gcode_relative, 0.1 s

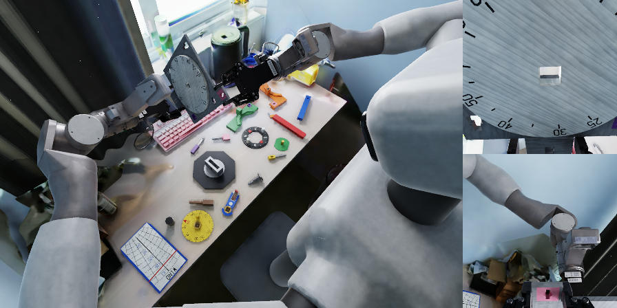R 370 6 431, 14 99 0, 83 -12 55, 30. L 528 47 328, 16 -90 -41, -83 11 -55, 57. Camera 91 256 798, 37 -36 -85, -69 -72 0

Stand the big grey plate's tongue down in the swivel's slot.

T1 G91 G1 X0.0 Y0.0 Z0.0 A0.0 B0.0 C0.0 S0.0
T2 G91 G1 X-0.5 Y2.6 Z1.0 A0.0 B0.0 C0.0 S57.4
